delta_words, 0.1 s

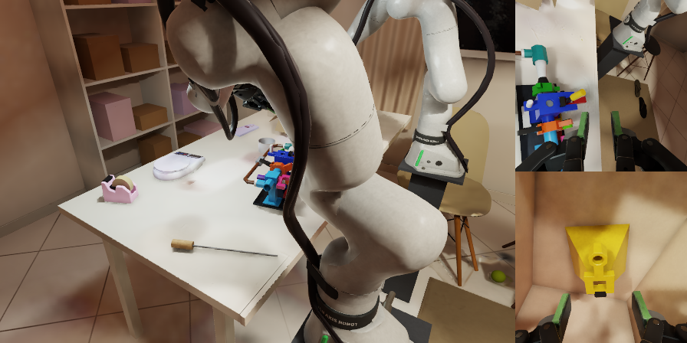R 331 517 1699, 7 96 26, -96 -1 28, 66. L 60 304 970, 72 58 39, 69 -52 -50, 24. Camera 642, 0 48 88, 100 1 0

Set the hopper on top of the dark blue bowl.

R down 2 away 1 tipnear 1 tipright 1 close 1 L right 0 tipaway 0 open 1
